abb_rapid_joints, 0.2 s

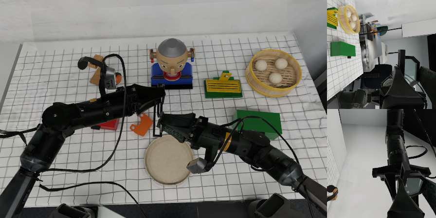R joints 36 67 -43 -55 -50 -41, 193 8 398, 25 94 22, -11 -20 97, 31. L joints -21 71 -68 -78 50 3, 259 20 409, 31 -94 -16, -13 -20 97, 31. Camera 4 3 857, 44 1 -90, -3 -100 -3
T_ROB_R: MoveAbsJ [36.0,66.7,-43.5,-54.8,-49.9,-41.0], vmax, fine, tool0;
T_ROB_R: g_MoveTo 31.3;
T_ROB_L: MoveAbsJ [-21.1,70.7,-68.4,-78.3,50.4,2.7], vmax, fine, tool0;
T_ROB_L: g_MoveTo 31.3;

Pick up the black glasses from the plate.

T_ROB_R: MoveAbsJ [36.1,66.7,-43.5,-54.7,-49.8,-41.2], vmax, fine, tool0;
T_ROB_R: g_MoveTo 22.0;
T_ROB_L: g_MoveTo 24.5;
